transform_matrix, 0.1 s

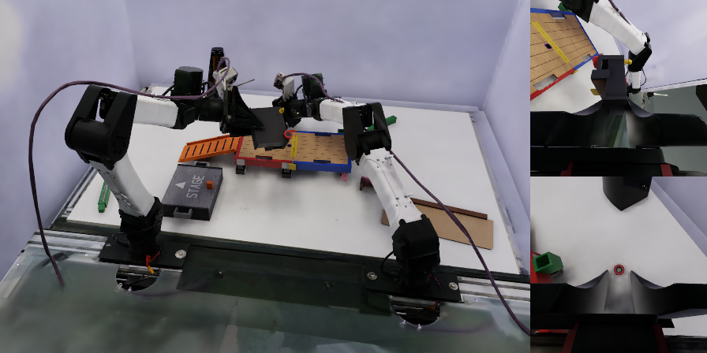R 587 75 19, 40 82 -40, 90 -43 0, 43. L 261 77 213, 29 -94 -18, -43 -29 85, 29. Camera -714 -79 863, 77 11 -63, 14 -99 0
right matrix: 0.179 0.901 0.396 0.587 0.363 -0.434 0.824 0.075 0.914 -0.003 -0.405 0.019; gripper: 0.043
left matrix: 0.856 -0.431 0.286 0.261 0.168 -0.292 -0.942 0.077 0.490 0.854 -0.177 0.213; gripper: 0.029

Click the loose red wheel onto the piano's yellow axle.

right matrix: 0.168 0.897 0.409 0.590 0.347 -0.442 0.827 0.082 0.923 0.003 -0.385 0.020; gripper: 0.042
left matrix: 0.855 -0.432 0.286 0.261 0.168 -0.292 -0.942 0.077 0.491 0.853 -0.177 0.213; gripper: 0.014
